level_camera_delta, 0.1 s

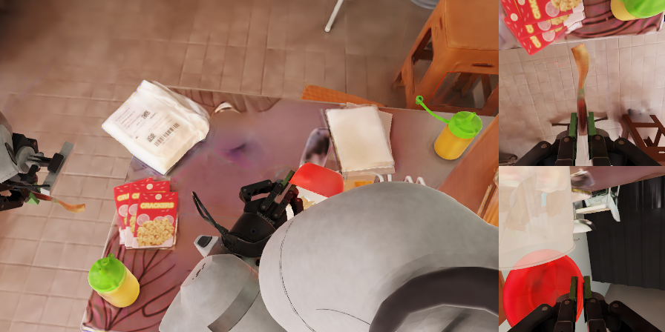R 78 692 362, 53 13 84, -84 -10 54, 5. L -377 667 324, -1 100 0, -18 0 -98, 9. Camera 849, 0 87 50, 100 0 0

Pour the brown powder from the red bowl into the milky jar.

R498502501500500500495 L500500500500500500491
